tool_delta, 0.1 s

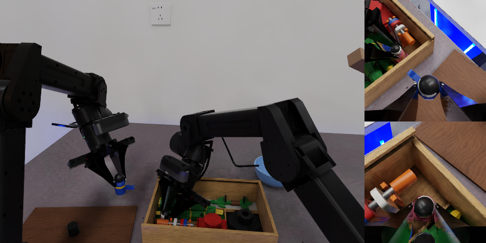R -36 439 475, -45 80 -41, -68 -1 73, 23. L -152 348 493, 47 77 -44, -68 0 -73, 23. Camera 478, 0 38 93, 100 0 0

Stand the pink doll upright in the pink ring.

R500500500500500500513 L500500500500500500489
